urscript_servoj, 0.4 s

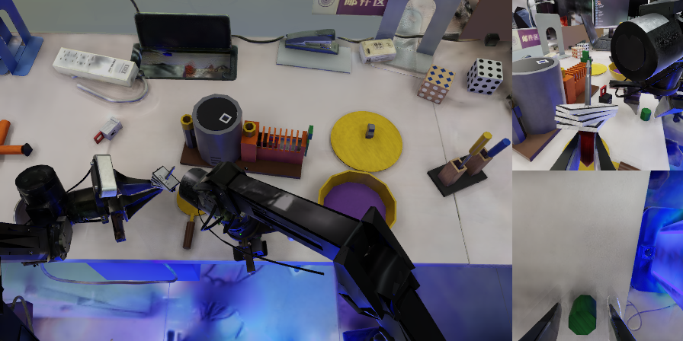R joints 53 133 109 -76 11 136, 276 -5 19, 3 -25 -97, -99 -11 0, 39. L joints 8 104 34 54 80 19, 343 178 119, 30 -95 -6, -95 -30 -1, 15. Camera -11 8 840, 47 -2 -88, -2 -100 1
servoj([0.9244, 2.3197, 1.8945, -1.3217, 0.1922, 2.3764]) # right
rq_move(143) # right
servoj([0.1370, 1.8200, 0.5955, 0.9418, 1.3893, 0.3231]) # left
rq_move(213) # left

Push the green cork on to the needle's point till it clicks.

servoj([0.9245, 2.3196, 1.8942, -1.3213, 0.1911, 2.3764]) # right
rq_move(255) # right
rq_move(255) # left
